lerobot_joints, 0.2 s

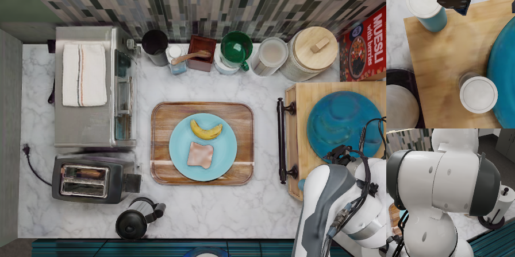R joints -8 -2 -32 -124 -1 122 60, 410 -342 236, 0 -1 -100, 99 -16 0, 49. Camera 482 39 1088, 5 1 -100, 0 -100 -1
{"j1.pos": -7.9, "j2.pos": -1.7, "j3.pos": -31.8, "j4.pos": -123.9, "j5.pos": -1.5, "j6.pos": 122.2, "j7.pos": 60.4, "grip.pos": 55}

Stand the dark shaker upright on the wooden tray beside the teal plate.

{"j1.pos": -8.7, "j2.pos": -0.3, "j3.pos": -32.7, "j4.pos": -121.4, "j5.pos": -0.7, "j6.pos": 120.6, "j7.pos": 57.9, "grip.pos": 56}
